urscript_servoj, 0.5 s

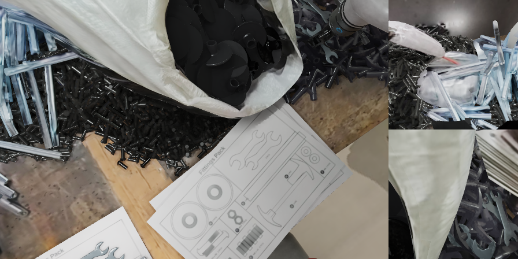R joints 27 95 -82 -51 -148 -70 172, 394 -461 59, 22 -14 -96, -6 -99 13, 14. L joints -22 -117 51 74 134 59 -128, 529 317 183, 80 -23 -56, -28 -96 0, 62. Camera 176 28 931, 23 -16 -96, -57 -82 0
servoj([0.4728, 1.6547, -1.4323, -0.8964, -2.5856, -1.2234, 3.0086]) # right
rq_move(199) # right
servoj([-0.3799, -2.0385, 0.8864, 1.2869, 2.3412, 1.0253, -2.2369]) # left
rq_move(0) # left

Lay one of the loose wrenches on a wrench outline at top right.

servoj([0.3388, 1.6245, -1.4284, -1.1911, -2.5611, -1.3833, 3.0253]) # right
rq_move(255) # right
